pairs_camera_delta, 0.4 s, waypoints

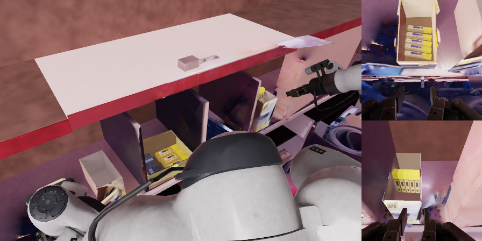R 494 -124 1164, -43 9 90, 83 -35 44, 29. L -340 326 786, -25 48 84, 83 -35 44, 44. Camera 875, 0 -78 -63

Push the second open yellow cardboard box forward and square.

R: position x=+0 y=+1 z=-1 rotation rx=+0.0 ry=-0.4 rz=+0.0 grip=+1 | L: position x=-3 y=+0 z=+4 rotation rx=+0.2 ry=-0.1 rz=-0.1 grip=+1
